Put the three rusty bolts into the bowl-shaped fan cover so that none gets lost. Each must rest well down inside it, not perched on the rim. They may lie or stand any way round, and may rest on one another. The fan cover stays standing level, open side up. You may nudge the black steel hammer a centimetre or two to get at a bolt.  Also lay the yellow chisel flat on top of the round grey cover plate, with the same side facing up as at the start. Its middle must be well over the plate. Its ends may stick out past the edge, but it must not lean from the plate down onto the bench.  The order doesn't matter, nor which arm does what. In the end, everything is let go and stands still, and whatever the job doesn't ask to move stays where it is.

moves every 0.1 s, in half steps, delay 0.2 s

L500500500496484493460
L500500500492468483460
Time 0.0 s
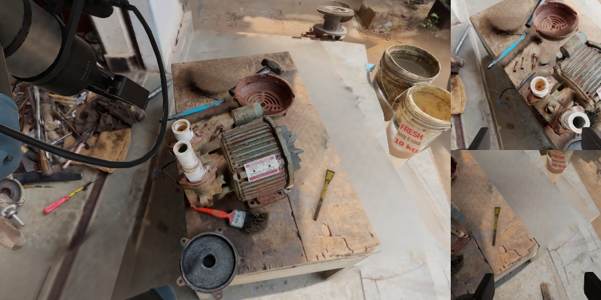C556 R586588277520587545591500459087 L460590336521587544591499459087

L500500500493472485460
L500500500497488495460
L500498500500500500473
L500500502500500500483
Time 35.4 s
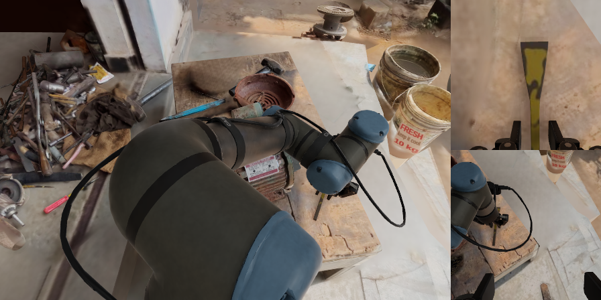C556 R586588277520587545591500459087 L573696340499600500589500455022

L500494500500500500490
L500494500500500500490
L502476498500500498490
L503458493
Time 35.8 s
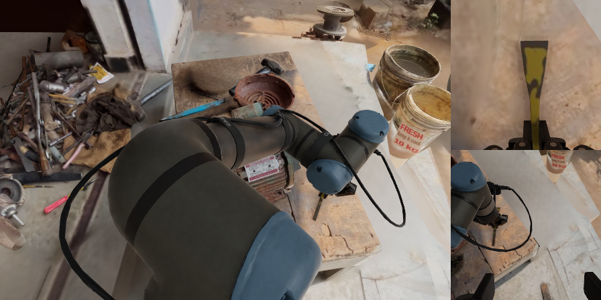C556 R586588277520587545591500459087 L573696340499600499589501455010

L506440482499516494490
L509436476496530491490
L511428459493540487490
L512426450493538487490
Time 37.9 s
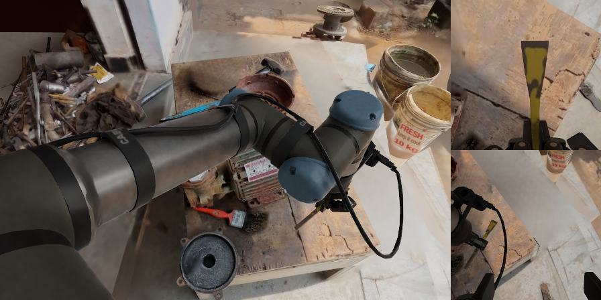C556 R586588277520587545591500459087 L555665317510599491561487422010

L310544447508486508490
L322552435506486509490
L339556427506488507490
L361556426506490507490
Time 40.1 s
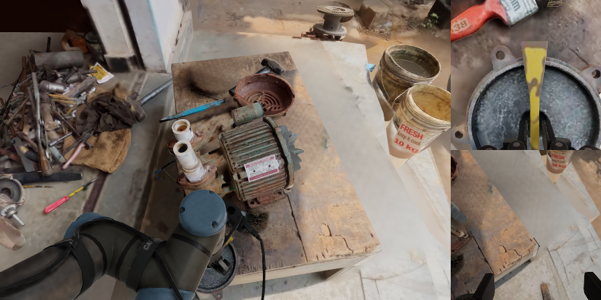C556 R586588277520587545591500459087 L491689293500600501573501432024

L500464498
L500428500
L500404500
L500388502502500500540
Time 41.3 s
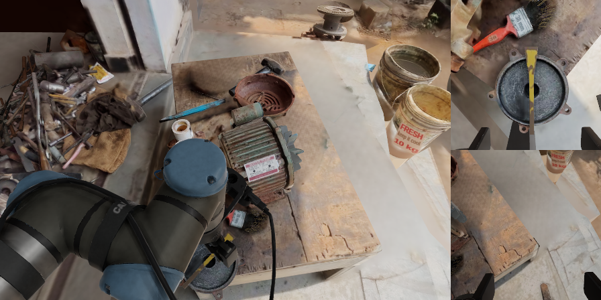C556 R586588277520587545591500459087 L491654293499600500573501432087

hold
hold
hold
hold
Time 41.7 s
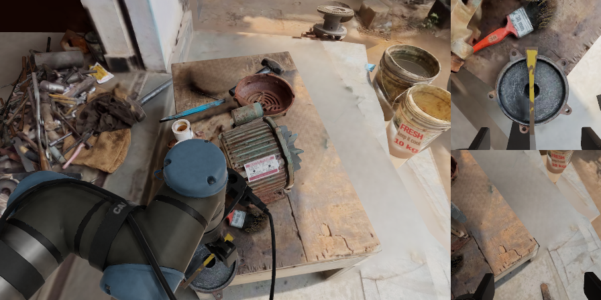C556 R586588277520587545591500459087 L491655293499600500573501432087

hold
hold
hold
hold
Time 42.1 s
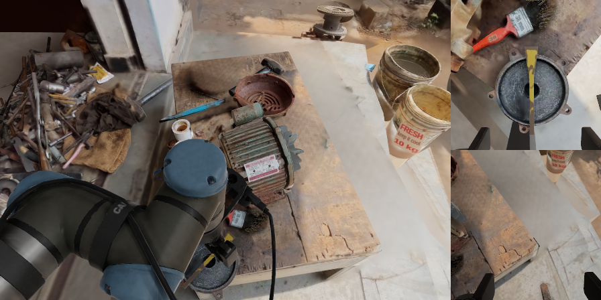C556 R586588277520587545591500459087 L491655293499600500573501432087

hold
hold
hold
hold
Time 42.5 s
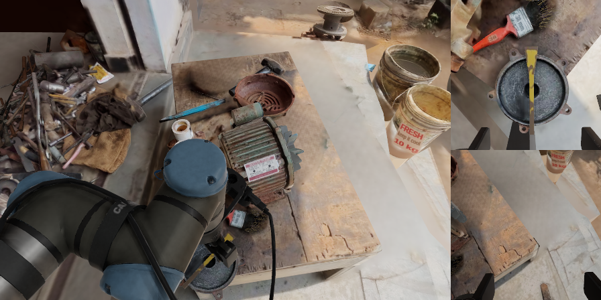C556 R586588277520587545591500459087 L491655293499600500573501432087

done
